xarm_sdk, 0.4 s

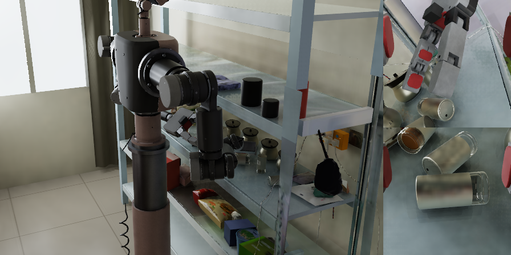R 458 70 69, 49 74 -46, 82 -57 -3, 106. L 325 156 148, 21 -98 4, -78 -19 -59, 106. Base. Camera -513 -1553 869, 38 86 -34, 91 -41 0
right.set_servo_cartesian([458.1, 70.4, 69.2, -176.4, -62.5, 52.2])
right.set_gripper_position(850)
left.set_servo_cartesian([325.1, 156.4, 147.5, -86.6, -53.4, -170.8])
left.set_gripper_position(850)
base.move(0.0, 0.0, 0.0)

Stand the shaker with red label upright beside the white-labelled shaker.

right.set_servo_cartesian([463.8, 75.1, 48.4, -176.1, -62.6, 51.8])
left.set_servo_cartesian([327.9, 145.2, 143.7, -90.6, -37.9, -169.3])
left.set_gripper_position(848)
